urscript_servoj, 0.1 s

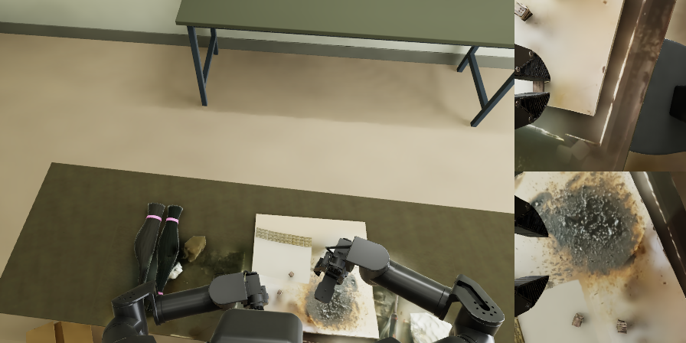R joints -53 -68 79 -121 30 -7 74, 321 -242 137, 0 -1 -100, 47 88 -1, 46. L joints -35 29 -79 -110 -55 -2 -88, 241 5 55, 0 0 -100, -18 98 0, 13. Camera 27 4 1374, 50 0 -87, 0 -100 1
servoj([-0.9221, -1.1855, 1.3706, -2.1103, 0.5213, -0.1153, 1.2978]) # right
rq_move(145) # right
servoj([-0.6162, 0.5100, -1.3865, -1.9189, -0.9621, -0.0410, -1.5302]) # left
rq_move(222) # left

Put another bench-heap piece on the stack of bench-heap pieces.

rq_move(144) # right
servoj([-0.6597, 0.4896, -1.4332, -1.8996, -0.9415, -0.0150, -1.5170]) # left
rq_move(255) # left
